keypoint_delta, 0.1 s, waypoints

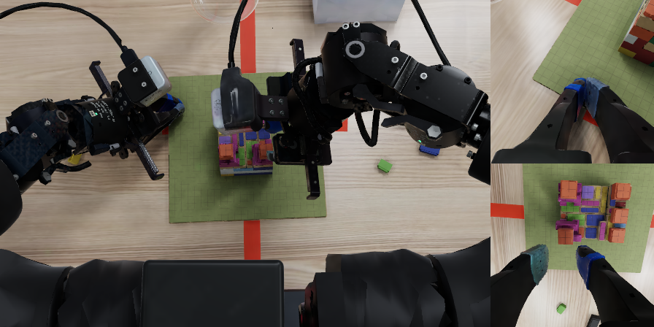R 20 743 250, -34 94 -3, -8 0 100, 23. L -97 836 328, 68 61 40, 50 0 -87, 0. Camera 849, -1 96 29, 100 1 0

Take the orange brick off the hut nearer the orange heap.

R499521507488493483489499492 L496509496500498500500498500
